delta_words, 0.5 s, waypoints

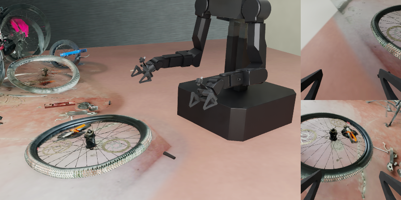R -87 585 2007, -77 51 -39, -53 -17 83, 99. L 239 595 1539, -61 55 -56, -58 18 80, 99. Base. Camera 938, 0 34 94, 100 0 0

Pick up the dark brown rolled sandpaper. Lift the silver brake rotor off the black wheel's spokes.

R right 0 B523488512
